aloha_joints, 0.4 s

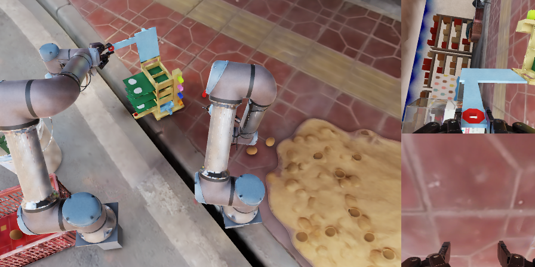R joints 76 -50 136 -209 -110 25, 512 -385 284, 41 -45 -79, 70 71 -4, 66. L joints 89 -53 80 -23 -221 85, 772 222 569, 65 -76 -3, -12 -6 -99, 33. Camera -335 -2 1546, 51 -13 -85, -14 -99 6
[1.556, -0.934, 1.390, -0.405, -3.850, 1.491, 0.38, 1.322, -0.874, 2.379, -3.641, -1.915, 0.431, 0.76]

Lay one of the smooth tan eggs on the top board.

[1.563, -0.917, 1.360, -0.377, -3.843, 1.459, 0.00, 1.059, -1.030, 2.547, -3.315, -1.870, 0.936, 0.76]
